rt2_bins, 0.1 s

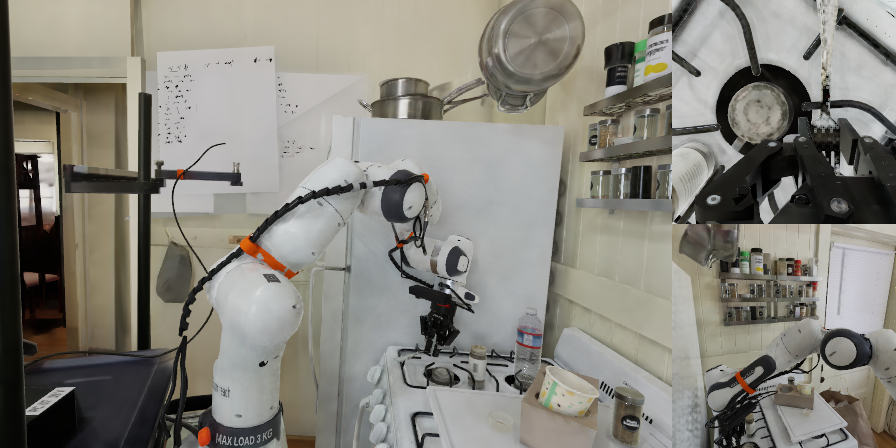R 539 331 29, -25 -8 -96, -30 95 0, 27. Camera -8 -597 479, 24 97 -8, 97 -24 5

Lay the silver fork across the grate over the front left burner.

0 128 128 128 128 128 128 241
